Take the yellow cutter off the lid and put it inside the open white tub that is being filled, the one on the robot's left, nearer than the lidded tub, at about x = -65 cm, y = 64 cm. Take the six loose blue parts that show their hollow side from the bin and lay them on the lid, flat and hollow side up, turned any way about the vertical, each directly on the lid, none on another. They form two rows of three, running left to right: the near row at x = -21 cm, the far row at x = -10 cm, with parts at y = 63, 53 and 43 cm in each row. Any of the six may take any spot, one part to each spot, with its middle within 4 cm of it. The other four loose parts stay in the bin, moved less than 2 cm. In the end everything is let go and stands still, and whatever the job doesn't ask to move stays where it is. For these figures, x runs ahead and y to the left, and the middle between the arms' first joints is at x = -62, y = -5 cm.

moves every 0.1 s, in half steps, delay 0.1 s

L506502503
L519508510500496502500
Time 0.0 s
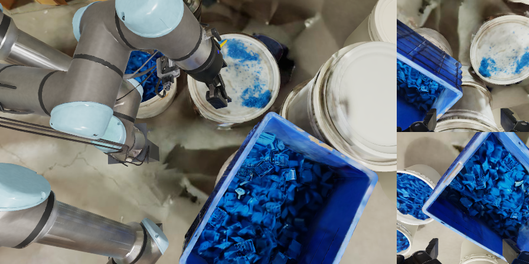C579 R534633163549587506489500599087 L521637304544590503491501600087

L542520525502492504500
L568534544503486508500
L595552567503480510500
L619576593502474514500
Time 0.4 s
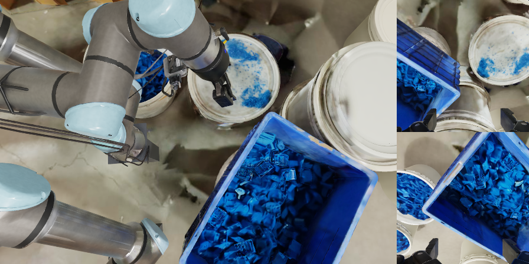C579 R534633163549587506489500599087 L526640307542591506487500599087

L637604625502470516500
L646634661502466520500
L612612635500472516500
L607640662500470516500
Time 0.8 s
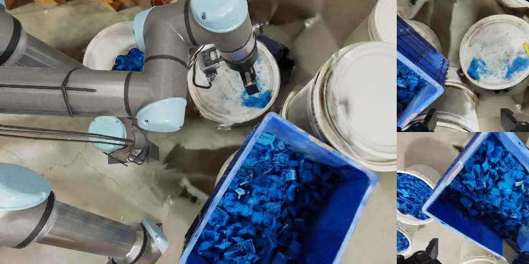C579 R534633163549587506489500599087 L543652322534593511475497597087

L596670689500468518500
L574642657499474514500
L564678692498470518500
L541634645499478512500
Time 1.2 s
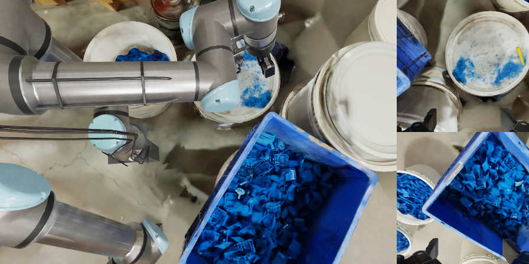C579 R534633163549587506489500599087 L553670342526595515464495593087

L531676682496472516500
L511718714494468517500
L503684679495474513500
L478720705494470515500
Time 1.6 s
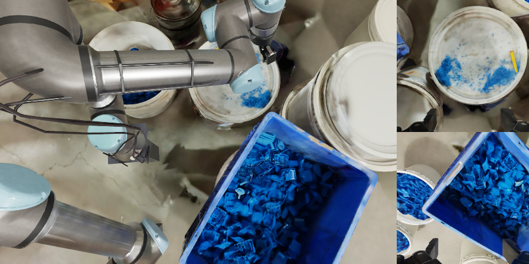C579 R534633163549587506489500599087 L557692364517597516453494588087

L476666650495478512500
L451702672495474513500
L458654628495482510500
L434692650493478511500
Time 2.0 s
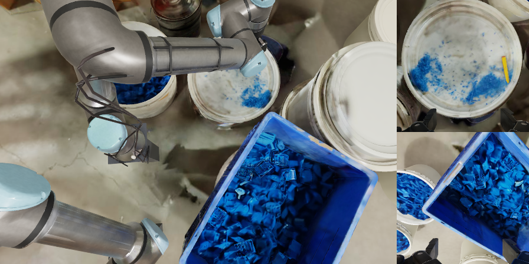C579 R534633163549587506489500599087 L553714384510598515445493583087

L408720661493474511500
L420680630493478509500
L401698632493476509500
L390696621493478509500
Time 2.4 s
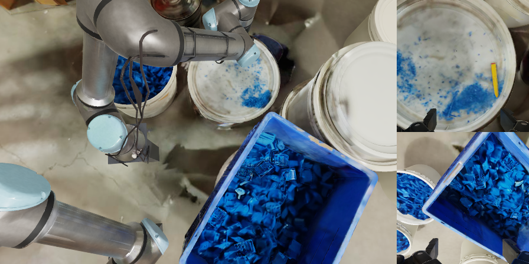C579 R534633163549587506489500599087 L544737401505599513438493578087

L384696610491478509500
L389676593493480507500
L412636569493486505500
L441590544496490504500
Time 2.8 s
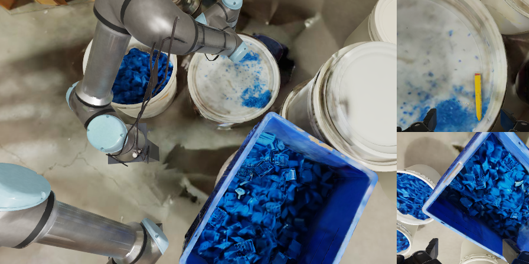C579 R534633163549587506489500599087 L531760414500600510431493572087

L465552526498494502500
L482528514
L491514507
L496508504
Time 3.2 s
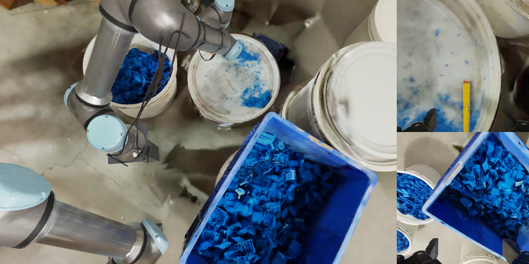C579 R534633163549587506489500599087 L527766417499600509430493571087

L498504502
hold
hold
hold
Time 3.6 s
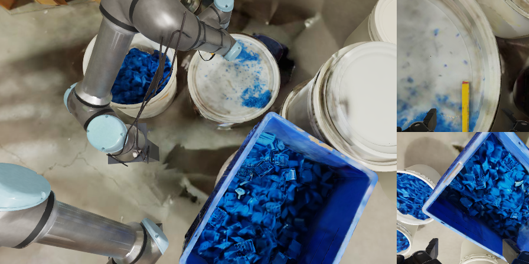C579 R534633163549587506489500599087 L527766417499600509429493570087

hold
L504510504500502500460
L509520507500502500460
L509522509500502500460
L511530511
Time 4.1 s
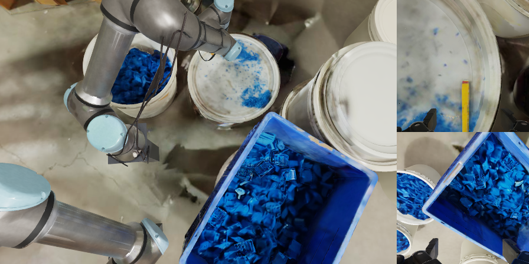C579 R534633163549587506489500599087 L527768417499600509430493571076

L513534511500502500460
L511530509500502500470
L511534511500502500484
L511536511500502500485
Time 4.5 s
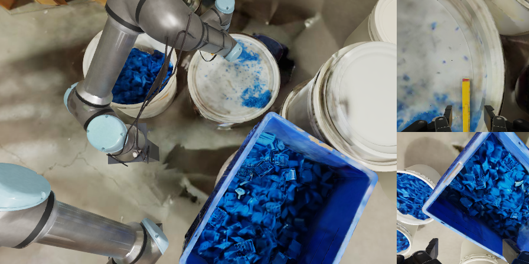C579 R534633163549587506489500599087 L528771419499600509430493571040

L509530509500502500492
L507534509
L507536509
L505530507
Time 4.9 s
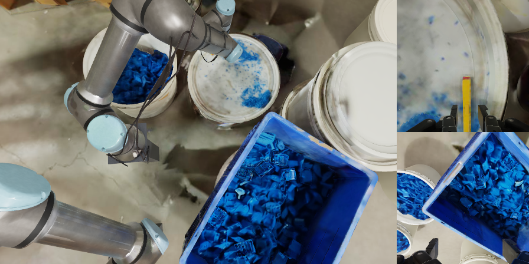C579 R534633163549587506489500599087 L529775420499600509431493572032

L504534504
L502536504
L502542504
L500538504
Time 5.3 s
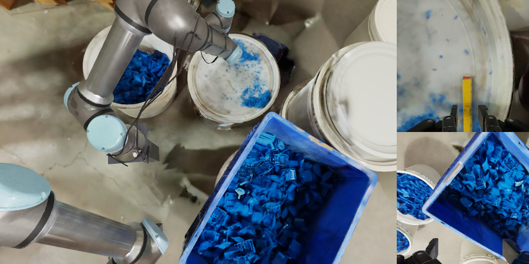C579 R534633163549587506489500599087 L530780421499600509431493572032

L500534502
L500526502
L500518500
L500512500500500500468
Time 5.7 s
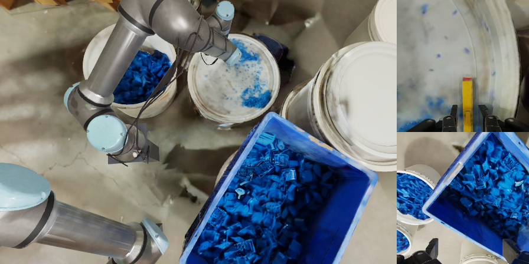C579 R534633163549587506489500599087 L530784421499600509431493572032

L500506500500500500468
L500504500500500500468
hold
L500500500500500500479
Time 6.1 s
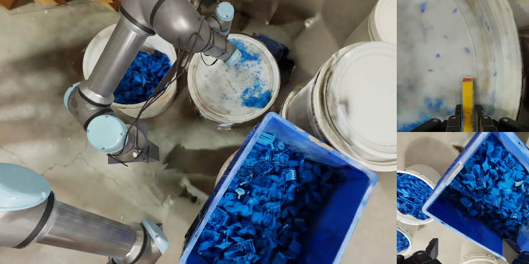C579 R534633163549587506489500599087 L530784421499600509431493572014

L500500500500500500486
L500500500500500500486
L500500500500500500486
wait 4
L498478498
L498456496
L471422487498504502490
L444392480498510502490
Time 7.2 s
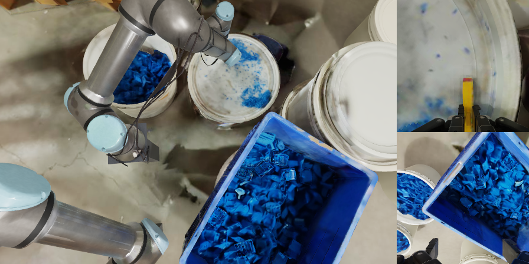C579 R534633163549587506489500599087 L529782421499600509431493572014

L408382472496516502490
L381380467496520502490
L363384461494524499490
L391412468496518500490
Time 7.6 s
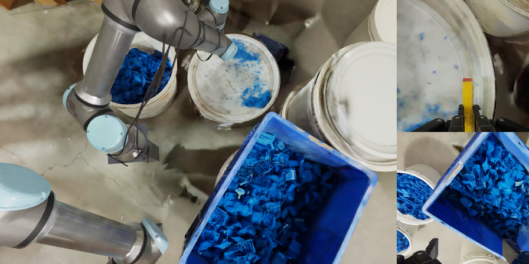C579 R534633163549587506489500599087 L518768418499600507436494576014

L385414467496520500490
L379414465496520500490
L368408460496522502490
L356400454494524501490
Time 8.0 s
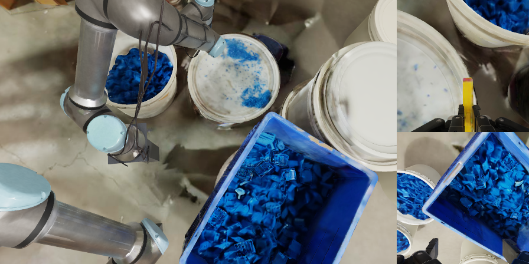C579 R534633163549587506489500599087 L504758414500600506443495582014

L387422462496520502490
L384420459496520500490
L380418455496522500490
L369410450496524500490
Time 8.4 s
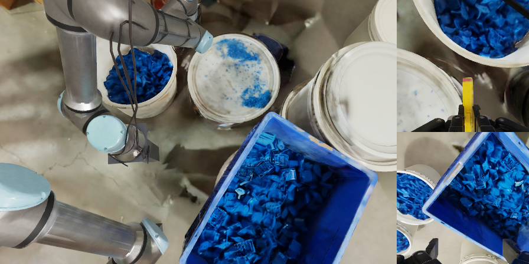C579 R534633163549587506489500599087 L489748409500600504450497587014

L359402445494526501490
L390424456496520502490
L387422452496520502490
L392424452496518500490
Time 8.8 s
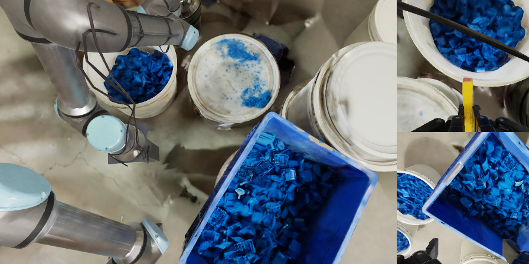C579 R534633163549587506489500599087 L474737404500600502459498591014

L389422450496520500490
L414440461496514500490
L441458471498510500490
L466476482498506500490
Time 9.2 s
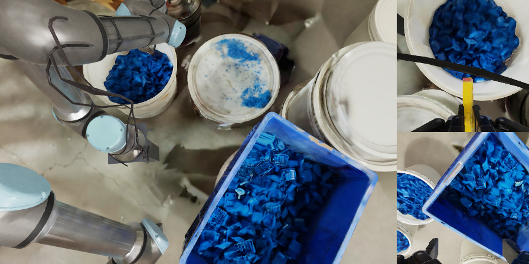C579 R534633163549587506489500599087 L462729399500600500465500594014

L483488490
L492494495
L496496498
hold
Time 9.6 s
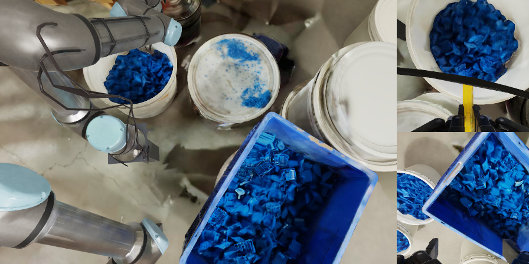C579 R534633163549587506489500599087 L460727398500600500466500594014

hold
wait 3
L498510504
L486532517
L466570533
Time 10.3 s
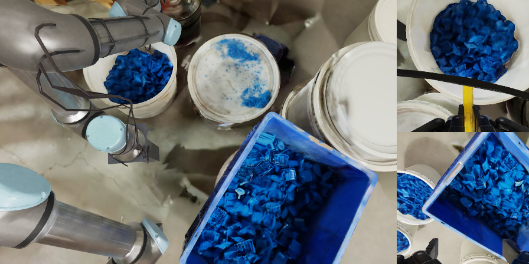C579 R534633163549587506489500599087 L460728398500600500467500594014

L440614550
L411660563
L381700564
L398666549
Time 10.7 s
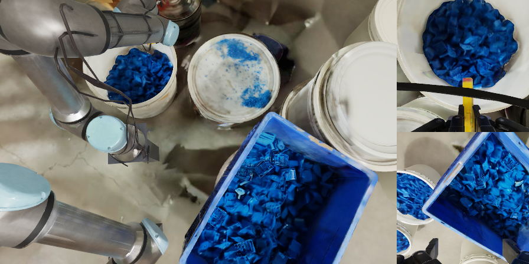C579 R534633163549587506489500599087 L452742404500600500467500594014

L377690539
L357710523
L382670513
L362694495
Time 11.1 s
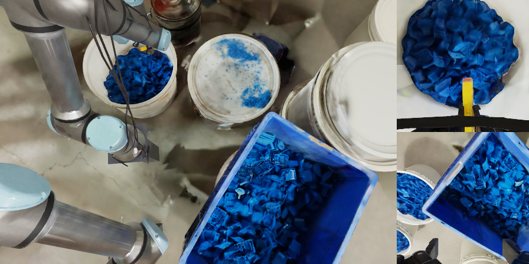C579 R534633163549587506489500599087 L437765408500600500466500594014

L350706474
L380666473
L370676454
L372674438
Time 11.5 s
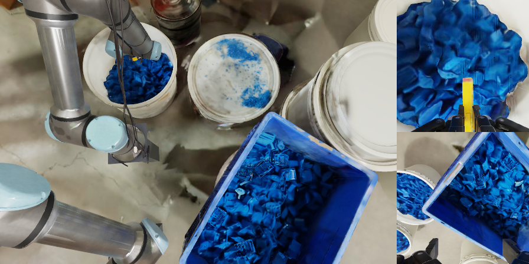C579 R534633163549587506489500599087 L421787406500600500467500594014

L373672426
L386656423
L411620434
L441580453
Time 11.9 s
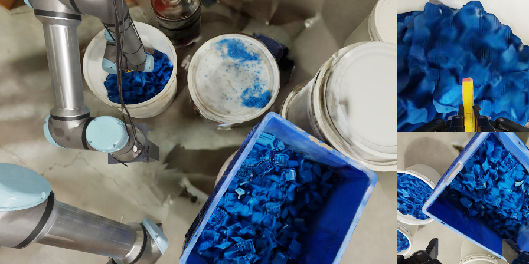C579 R534633163549587506489500599087 L407807398500600500466500594014

L465546472
L481524486
L491512493
L496506498
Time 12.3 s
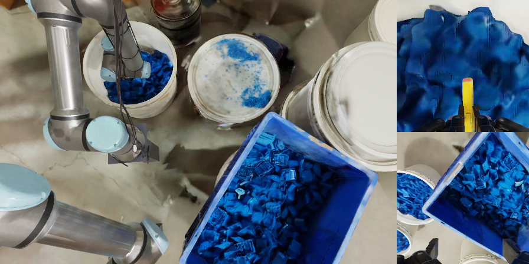C579 R534633163549587506489500599087 L403812394500600500467500594014

L498504500
hold
hold
hold
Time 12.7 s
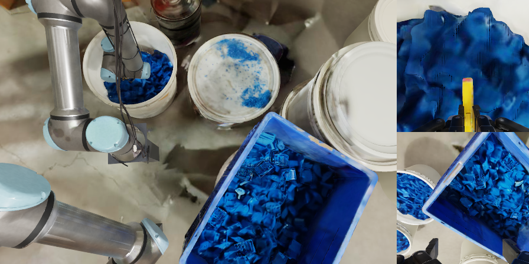C579 R534633163549587506489500599087 L402813394500600500467500594014

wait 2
L500512500
L500524500
L500522500
L500530500
L500532500
L500532500
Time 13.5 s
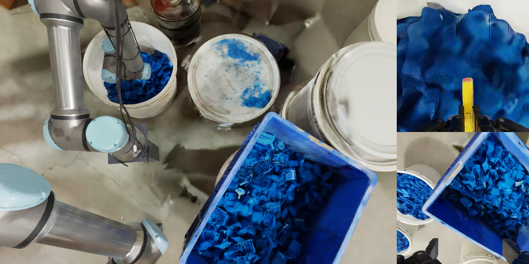C579 R534633163549587506489500599087 L402816394500600500467500594014

L500530498
L500524498
L500518498
L500510500500500500527
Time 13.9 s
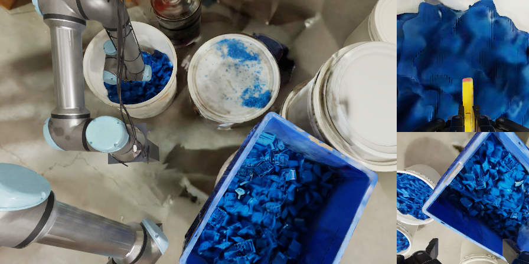C579 R534633163549587506489500599087 L402819394500600500467500594014

L500506500500500500527
L502502500500500500527
L500502500500500500527
L500500500500500500520
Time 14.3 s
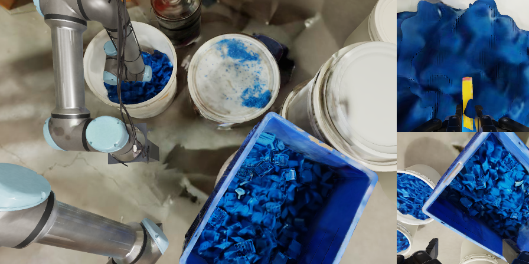C579 R534633163549587506489500599087 L402820394500600500467500594035

L500500500500500500505
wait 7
L508480497
L517460494
L542420486500500500527
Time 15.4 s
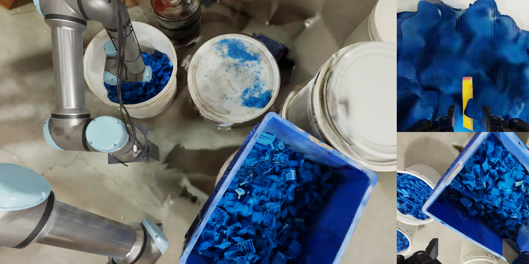C579 R534633163549587506489500599087 L403819394500600500467500594040

L563388479500500500527
L584368471500500500527
L600356465500500502527
L582388471500500502516
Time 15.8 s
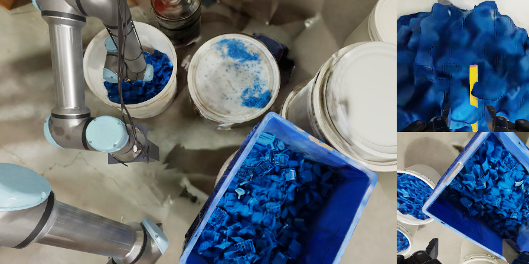C579 R534633163549587506489500599087 L411806392500600500467500594066

L590390465
L597390462
L609382455
L620374449498500500500
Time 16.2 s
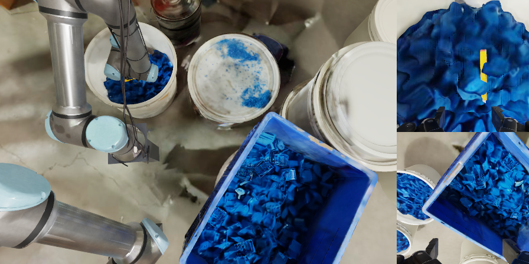C579 R534633163549587506489500599087 L422792387499600500467500594067

L593402458
L596400452
L600400448
L611390440
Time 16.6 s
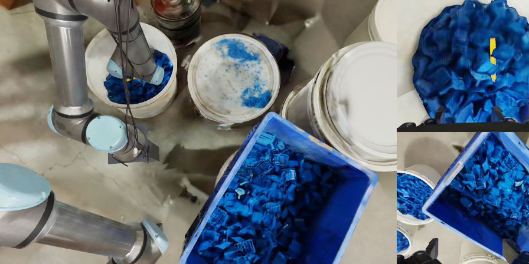C579 R534633163549587506489500599087 L434779382499600499466501594067

L622384433498500502500
L594410446
L597408440
L601406436
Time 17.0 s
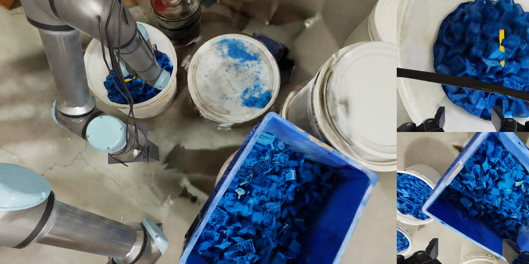C579 R534633163549587506489500599087 L448766375499600498466501594067

L613398426
L621392419
L594416434
L596416428
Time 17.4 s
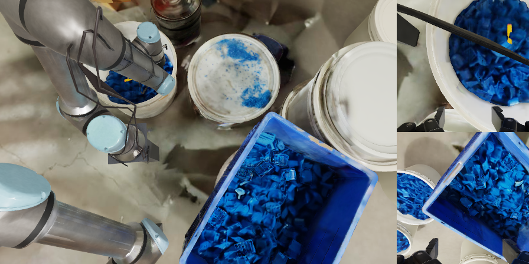C579 R534633163549587506489500599087 L461754367499600498466501594067

L599416424498500502500
L608408413
L617400404
L593420425
